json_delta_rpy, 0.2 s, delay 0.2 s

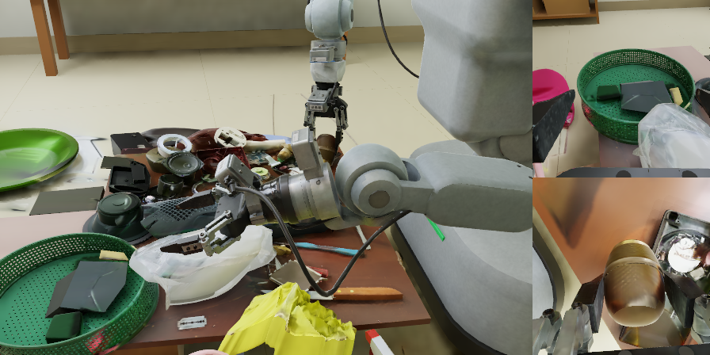R 206 -221 72, 2 18 -98, 90 -43 -6, 52. L 532 202 177, 94 -17 -30, -17 -99 2, 101. Camera 465 834 613, -10 -86 -49, -99 12 0

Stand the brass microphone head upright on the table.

{"right": {"position": {"x": -2.3, "y": 5.1, "z": -4.0}, "rotation": {"roll": -5.0, "pitch": 2.8, "yaw": -5.6}, "grip": 0.39}}
